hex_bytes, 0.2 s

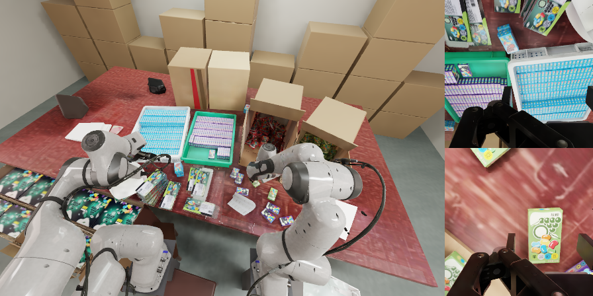R 259 1023 577, 0 100 0, -90 0 -43, 75. L -363 684 499, 2 88 47, -99 -3 11, 88. Camera 1078, 2 77 64, 100 -2 0

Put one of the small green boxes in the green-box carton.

83182382C7EF81B7D429E80080080080080080000F
